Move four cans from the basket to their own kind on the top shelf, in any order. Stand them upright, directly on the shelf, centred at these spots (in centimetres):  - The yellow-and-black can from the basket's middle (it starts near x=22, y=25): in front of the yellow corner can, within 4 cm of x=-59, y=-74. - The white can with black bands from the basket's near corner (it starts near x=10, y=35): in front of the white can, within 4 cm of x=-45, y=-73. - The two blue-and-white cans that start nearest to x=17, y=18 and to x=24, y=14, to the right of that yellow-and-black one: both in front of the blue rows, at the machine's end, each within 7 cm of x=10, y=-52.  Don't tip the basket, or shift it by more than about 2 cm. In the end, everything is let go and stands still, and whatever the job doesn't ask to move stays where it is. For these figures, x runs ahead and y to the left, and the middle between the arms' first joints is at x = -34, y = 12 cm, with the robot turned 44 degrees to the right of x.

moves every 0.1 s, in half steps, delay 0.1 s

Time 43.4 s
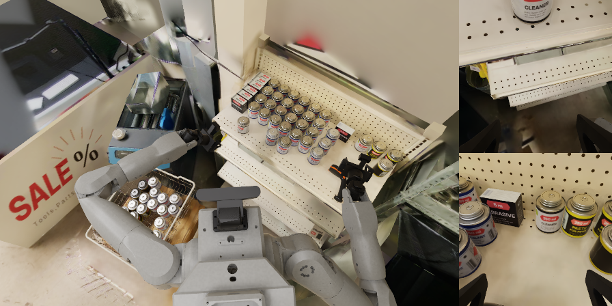C560 R641765386537541583591500459089e630779240 L478785427552576539561498421068e366730338

R431488519500484498500 L446546455498494500500
R433488519502484498500 L446546453500494500500
R431490519504484498500 L446542455500494500500
R433488519504484498500 L446540457
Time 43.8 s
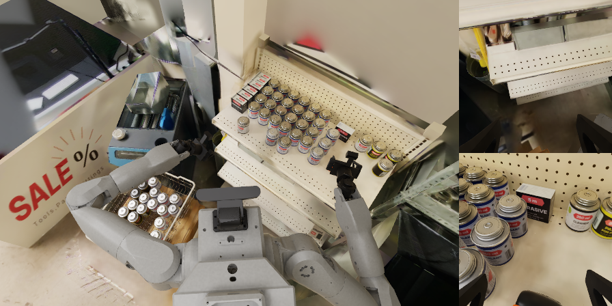C560 R629764390529541586595500468089e632778242 L470792420551576540563498423068e360734329

R431488521504484498500e523482521 L446538459500494500500e469522436
R431488521506484498500e525480523 L446538459500494500500e469524434
R431490521504484496500 L446546451500494500500
R431494521504484496500 L442552447498494500500
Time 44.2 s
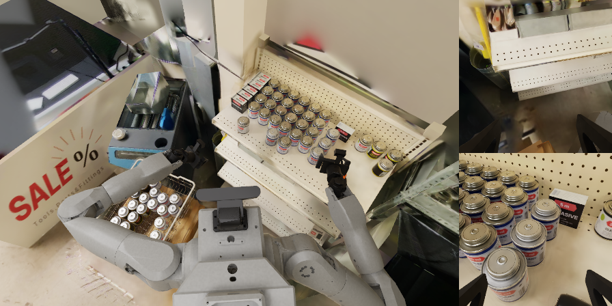C560 R615763394520538590598501478089e635775246 L460798412550575543566499425068e354736318

R431490523506484498500 L444546451498494500500
R433488523506484498500 L446538457
R433488523504484498500 L448536460500494500500e479506437
R433488525504484498500 L448538458500494500500e481508435
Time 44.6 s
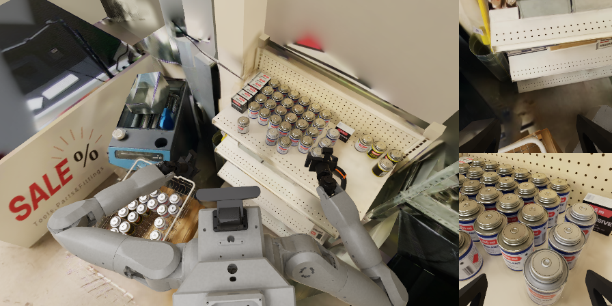C560 R600763398509536593600500490089e639773254 L449807403548575545568499427068e348737304

R433488525506486498500 L446546449500494500500e481502433
R435490525506486498500e510500547 L443554443496494500500
R435490525506484498500e508502548 L442550447496494500500
R437486527506484498500 L446538455500494500500
